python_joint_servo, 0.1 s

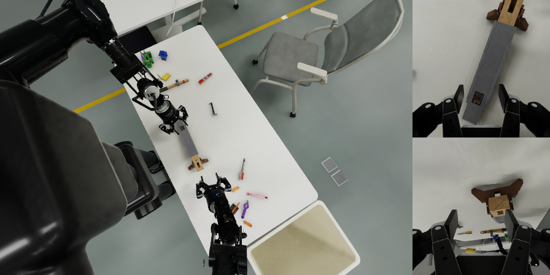R joints 53 -36 -21 69 -119 -13 22, 292 -147 99, 12 65 -75, -96 27 8, 63. L joints -61 28 18 -93 -57 22 1, 279 112 93, 18 -42 -89, -95 -31 -4, 57. Camera 280 -142 846, 11 21 -97, 89 -46 0
right.servo_j([0.930, -0.626, -0.374, 1.211, -2.073, -0.231, 0.386])
right.gripper.move(0.063)
left.servo_j([-1.070, 0.492, 0.322, -1.621, -0.999, 0.391, 0.022])
left.gripper.move(0.057)

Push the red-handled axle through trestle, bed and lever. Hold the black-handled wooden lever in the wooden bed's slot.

right.servo_j([0.954, -0.647, -0.361, 1.217, -2.017, -0.152, 0.375])
left.servo_j([-1.028, 0.584, 0.311, -1.673, -1.039, 0.393, -0.046])
